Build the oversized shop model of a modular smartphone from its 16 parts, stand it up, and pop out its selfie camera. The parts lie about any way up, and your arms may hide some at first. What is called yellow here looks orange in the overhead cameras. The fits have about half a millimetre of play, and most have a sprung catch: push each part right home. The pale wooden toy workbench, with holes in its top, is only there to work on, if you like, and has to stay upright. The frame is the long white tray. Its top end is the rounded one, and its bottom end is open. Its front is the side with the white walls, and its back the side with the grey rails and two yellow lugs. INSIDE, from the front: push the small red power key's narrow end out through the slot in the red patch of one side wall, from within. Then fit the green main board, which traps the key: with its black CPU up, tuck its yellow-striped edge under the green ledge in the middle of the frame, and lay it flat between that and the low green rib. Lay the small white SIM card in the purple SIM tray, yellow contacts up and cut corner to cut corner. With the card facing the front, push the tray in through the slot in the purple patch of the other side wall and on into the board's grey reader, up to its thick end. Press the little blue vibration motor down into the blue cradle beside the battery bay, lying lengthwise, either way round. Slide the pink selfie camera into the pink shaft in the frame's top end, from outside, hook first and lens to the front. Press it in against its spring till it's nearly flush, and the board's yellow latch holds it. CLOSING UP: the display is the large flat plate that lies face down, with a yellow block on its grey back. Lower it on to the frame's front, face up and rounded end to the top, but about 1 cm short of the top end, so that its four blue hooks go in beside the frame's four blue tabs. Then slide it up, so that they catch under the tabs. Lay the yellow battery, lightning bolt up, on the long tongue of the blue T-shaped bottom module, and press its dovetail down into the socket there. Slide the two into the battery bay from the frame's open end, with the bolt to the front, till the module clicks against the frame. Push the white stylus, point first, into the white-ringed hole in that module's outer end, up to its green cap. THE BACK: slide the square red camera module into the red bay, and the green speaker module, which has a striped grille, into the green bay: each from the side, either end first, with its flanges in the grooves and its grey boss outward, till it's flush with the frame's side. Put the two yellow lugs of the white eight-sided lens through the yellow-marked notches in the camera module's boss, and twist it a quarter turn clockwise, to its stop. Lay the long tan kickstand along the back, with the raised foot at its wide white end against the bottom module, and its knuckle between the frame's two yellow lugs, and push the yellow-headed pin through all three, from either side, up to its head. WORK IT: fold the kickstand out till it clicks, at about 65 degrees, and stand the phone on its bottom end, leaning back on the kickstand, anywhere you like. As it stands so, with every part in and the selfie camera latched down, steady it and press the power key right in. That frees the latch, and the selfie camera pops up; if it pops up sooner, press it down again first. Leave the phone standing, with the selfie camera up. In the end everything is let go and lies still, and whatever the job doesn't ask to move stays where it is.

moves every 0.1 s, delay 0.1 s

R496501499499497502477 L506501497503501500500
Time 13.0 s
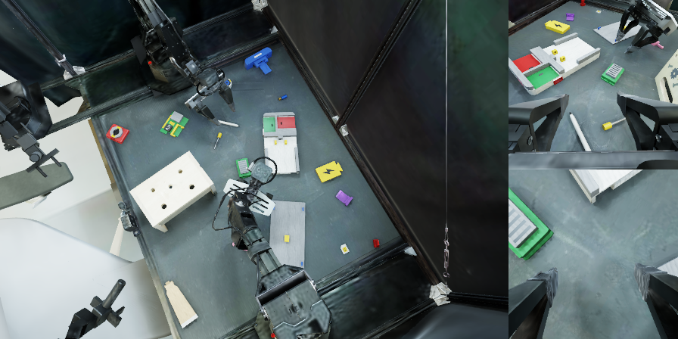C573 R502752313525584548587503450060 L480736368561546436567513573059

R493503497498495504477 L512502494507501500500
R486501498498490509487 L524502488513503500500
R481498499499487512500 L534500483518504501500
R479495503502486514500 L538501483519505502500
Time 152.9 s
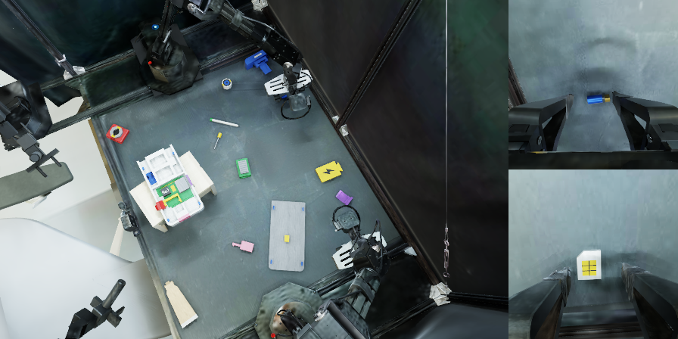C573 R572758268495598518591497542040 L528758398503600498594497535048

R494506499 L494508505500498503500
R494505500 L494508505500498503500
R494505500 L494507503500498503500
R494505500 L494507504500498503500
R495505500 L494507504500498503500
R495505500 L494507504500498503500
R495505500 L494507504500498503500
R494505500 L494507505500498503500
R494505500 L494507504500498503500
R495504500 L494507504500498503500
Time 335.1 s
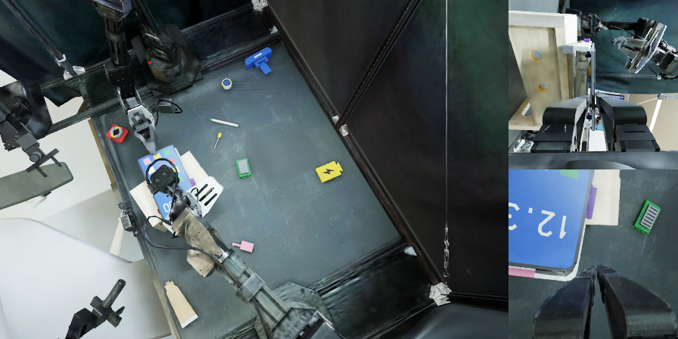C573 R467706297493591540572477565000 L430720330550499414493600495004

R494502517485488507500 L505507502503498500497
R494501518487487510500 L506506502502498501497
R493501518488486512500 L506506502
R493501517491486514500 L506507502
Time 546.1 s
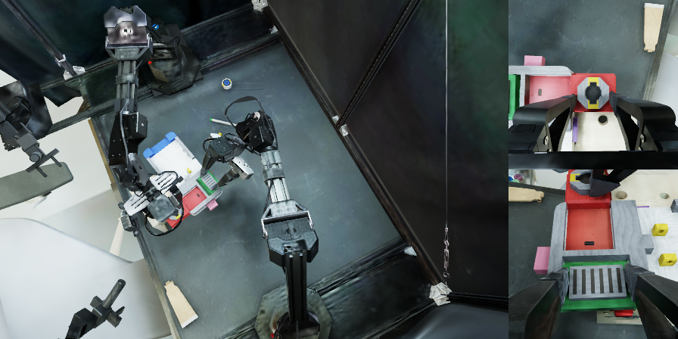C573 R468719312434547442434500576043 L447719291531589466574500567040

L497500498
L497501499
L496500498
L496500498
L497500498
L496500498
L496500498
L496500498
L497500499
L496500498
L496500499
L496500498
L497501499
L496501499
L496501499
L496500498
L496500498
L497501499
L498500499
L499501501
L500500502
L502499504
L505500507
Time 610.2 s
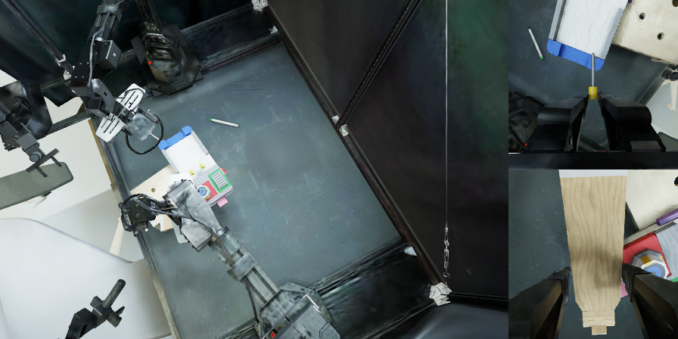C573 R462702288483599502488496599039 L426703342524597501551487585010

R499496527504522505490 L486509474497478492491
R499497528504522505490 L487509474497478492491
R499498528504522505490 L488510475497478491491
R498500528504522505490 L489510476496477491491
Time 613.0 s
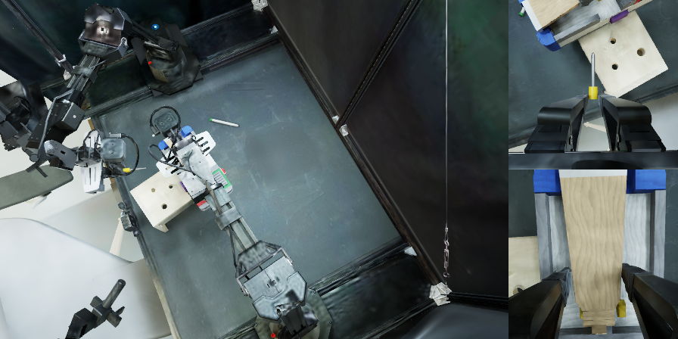C573 R454717328476591534582500558039 L414709317542591507484500599010

R499498507 L500502504500497498491
R500497506 L500502503500497498491
R500498505 L500502504501497498491
R500497505 L500502504501496498491
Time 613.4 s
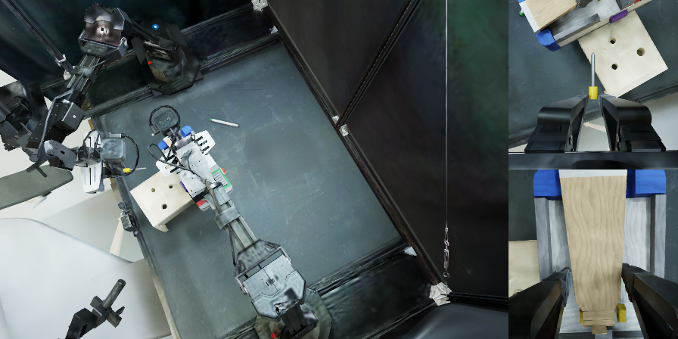C573 R453717329476591534582500558039 L414709317542591507484500599010

R501496505 L500502504500496498491
R501497504 L500502503500497498491
R501497504 L500502503500497498491
R500497505 L500502503500497499491
R501498504 L500502503500497499491
R501497504 L499503503500497499491
R501497505 L500502504500496498491
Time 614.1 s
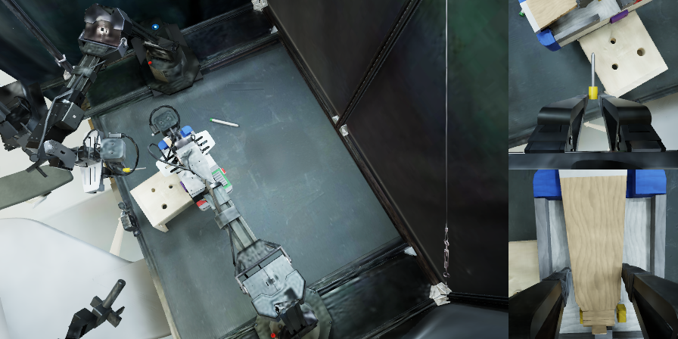C573 R453717329476591534582500558039 L414709317542591507484500599010

R501498505 L501502504500496498491
R500497504 L500502504501497498491
R501498505 L501503504501497498491
R501497505 L500502504500496498491
R501497504 L500503503500497498491
R501498504 L501503503501497498491
R501498505 L500503503501497498491
R502498503 L500502504500497498491
R504499502 L499503503500497498491
R505500502 L500502503500497498491
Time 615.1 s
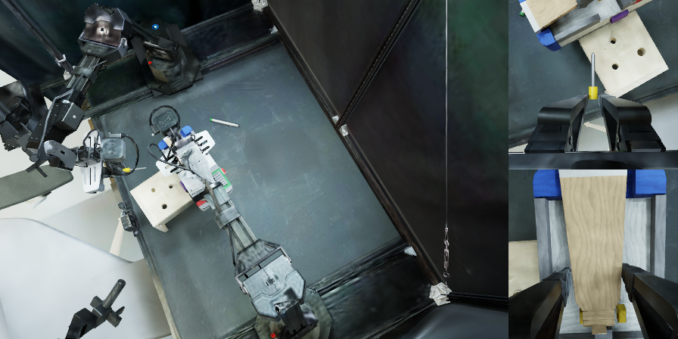C573 R453718329476591534582500558039 L414709318542591507484500599010

R505501501 L500502504500497498491
R506499501 L500502504500496498491
R505498501 L500502504500497498491
R504497501 L500502504501497498491
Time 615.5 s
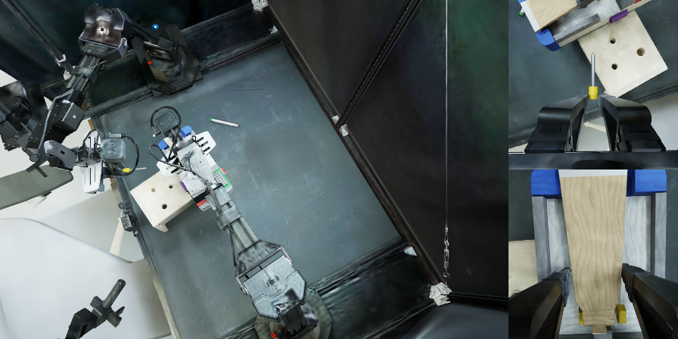C573 R454718329476591534582500557039 L414709317542591507484500599010

R504497502 L500503504501497498491
R504497502 L500502505501496498491
R504497501 L500502504500497498491
R504497501 L500503503500497498491
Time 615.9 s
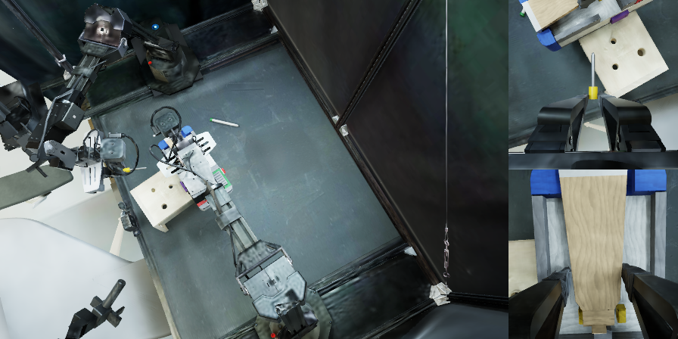C573 R454718329476591534582500557039 L414709318542591507484499599010

R504498502 L500502503500497498491
R503498502 L500502504500497498491
R504497502 L500503504500496498491
R504497502 L500502504500496498491
R504497502 L500502504501497498491
R504498502 L500502504501497498491
R503498502 L500502504500497499491
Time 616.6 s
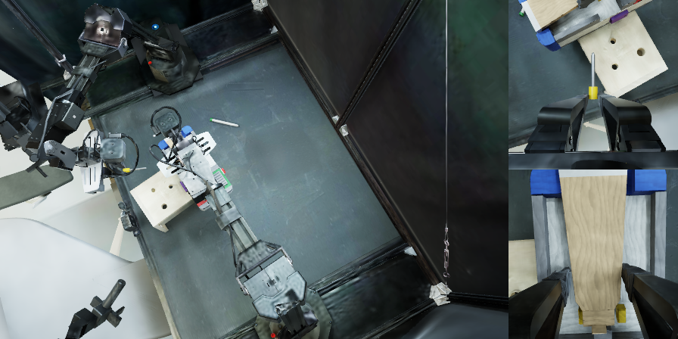C573 R454718329476591534582500557039 L414709318542591507484500599010

R504498502 L500502503500497499491
R504497502 L500502504500497498491
R504498502 L500502504501497498491
R504497502 L500502504501496498491
R504497502 L500502504500497498491
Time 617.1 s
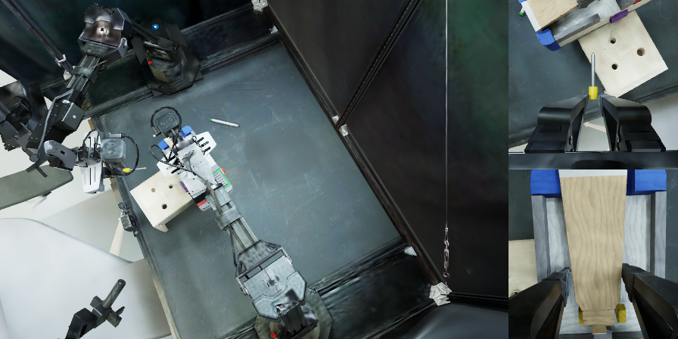C573 R454718329476591534582500557039 L414709318542591507484500599010

R504497502 L500502503500497498491
R505497502 L500503503500497498491
R504497502 L500502504501497499491
R504496502 L500502504500497498491
R504497502 L500502504500496498491
R504496502 L500503504501497498491
R504497502 L500503504501497498491
R505496502 L500502504500497498491
R506496503 L501502504500497498491
R506495503 L500503504501496498491
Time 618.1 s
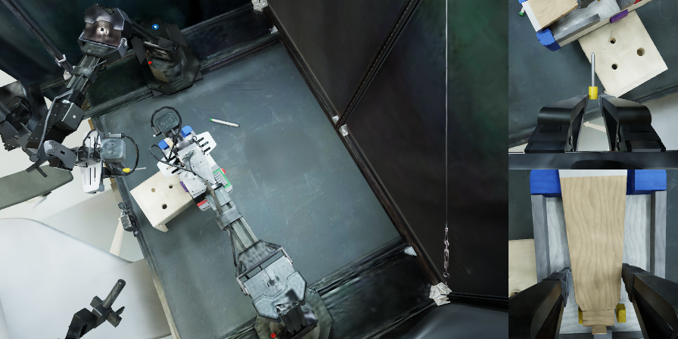C573 R454718328476591534582500557039 L414709317542591507484500599010

R506496503 L500502505501496498491
R506496504 L500501504500497498491
R506496504 L500502503500497499491
R505495504 L500502503500497498491
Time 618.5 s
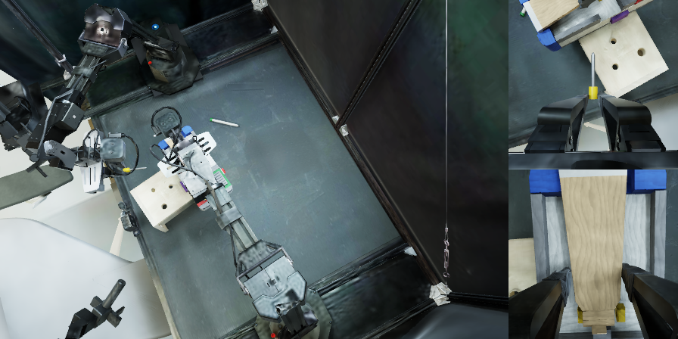C573 R454718328476591534582500558039 L414709317542591507484500599010

R505496503 L500502504500497498491
R505496503 L500502504500497498491
R505496503 L500502504500497499491
R505495503 L500502504501497499491
R505495503 L500503505501497498491
R503494503 L501502505501496498491
R501494502 L500502504500497498491
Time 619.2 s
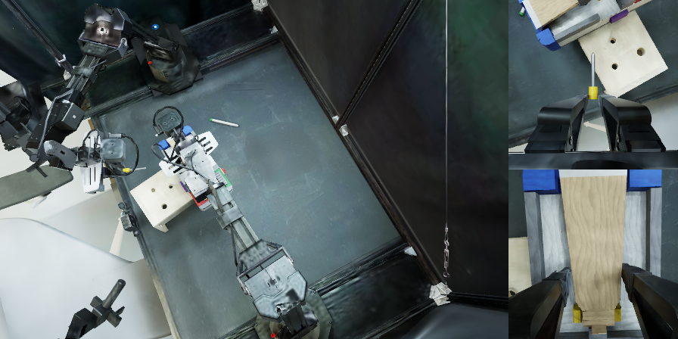C573 R455719329476591534582500557039 L414709317541591507484500599010

R502494503 L500502504500497498491
R502494503 L500503504500497498491
R501495502 L501503504501497498491
R501494502 L501502505501496498491
R501494502 L500502505501497498491
R501495502 L500502504500497498491
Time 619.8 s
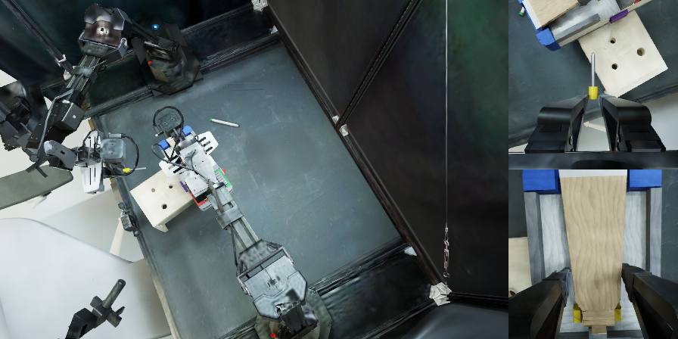C573 R455719329476591534582500557039 L414709317542591507484500599010

R500497502 L500502504500497498491
R500499502 L501502504500496498491
R500501503 L500503504501496498491
R501501502502501500490 L500502504501497498491
R501500502 L500502504500497498491
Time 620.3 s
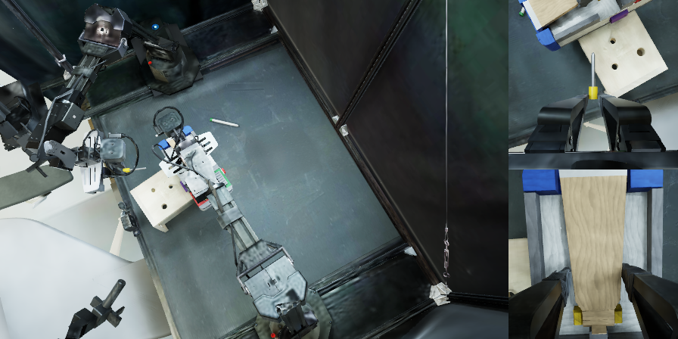C573 R455719329476591534582500557039 L414709317542591507484500599010

R500500502 L500502503500497498491
R501499502 L500502504500497499491
R501498502 L500502504500497498491
R500499502 L500503504501497498491
R500499502 L500502504501497498491
R501499502 L500502504500496498491
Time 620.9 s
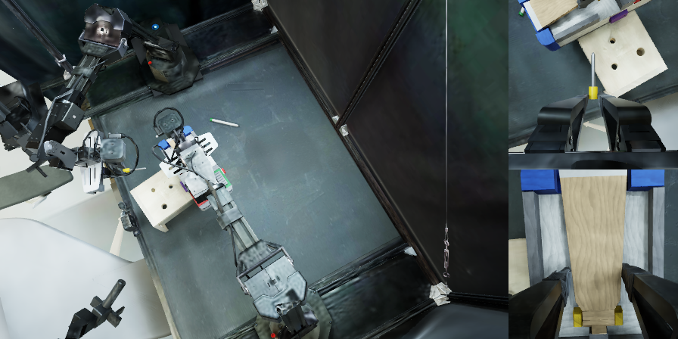C573 R455720329476591534582500557039 L414709317542591507484500599010

R500498502 L500502503500497498491
R500498502 L500502504500497498491
R501498502 L500502504500497498491
R500498502 L500502504500497498491
R501497502 L500502504500497498491
R501498502 L500502504500497498491
R501499502 L500503504501497498491
R501498502 L500502505501496498491
R500498502 L500502505501496498491
